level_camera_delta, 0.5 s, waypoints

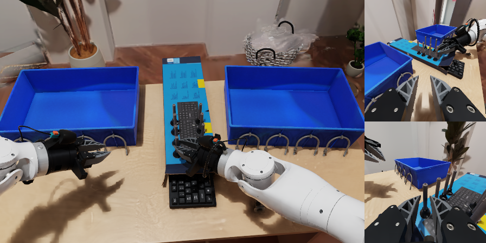R -9 710 473, -77 31 55, 58 0 81, 23. L -206 645 418, 69 52 50, 59 0 -80, 22. Camera 796, 0 78 62, 100 0 0

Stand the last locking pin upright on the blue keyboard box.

R552484473478505492500 L500500500500500500501
